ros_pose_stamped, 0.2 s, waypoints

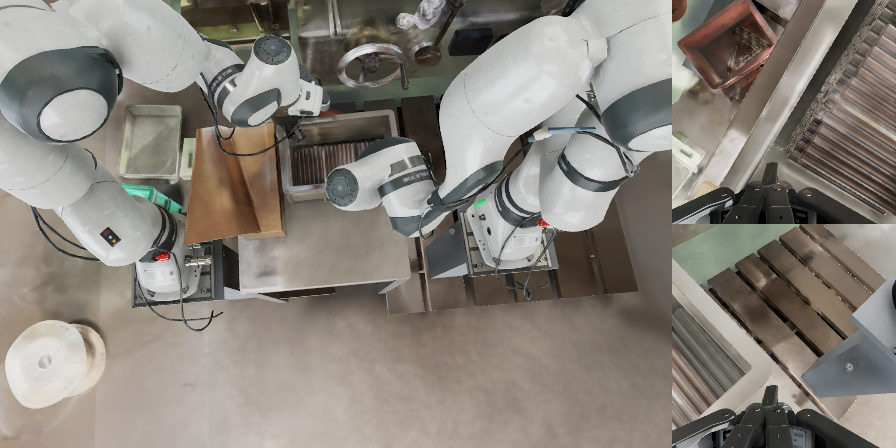R 72 -158 139, 25 -43 -87, -70 -70 15, 0. L 250 102 128, 0 2 -100, -85 -52 -1, 0. Camera -236 16 1126, 23 -1 -97, -9 -100 -1
right_pose: {position: {x: 0.0721, y: -0.1583, z: 0.1390}, orientation: {x: 0.900, y: -0.351, z: 0.200, w: 0.162}}
right_gripper: {position: 0.0000}
left_pose: {position: {x: 0.2503, y: 0.1021, z: 0.1279}, orientation: {x: -0.873, y: 0.488, z: 0.004, w: 0.010}}
left_gripper: {position: 0.0000}

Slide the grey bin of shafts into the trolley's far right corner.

right_pose: {position: {x: 0.0758, y: -0.1573, z: 0.1358}, orientation: {x: 0.907, y: -0.338, z: 0.205, w: 0.145}}
right_gripper: {position: 0.0001}
left_pose: {position: {x: 0.2667, y: 0.1096, z: 0.1379}, orientation: {x: -0.873, y: 0.487, z: -0.008, w: 0.000}}
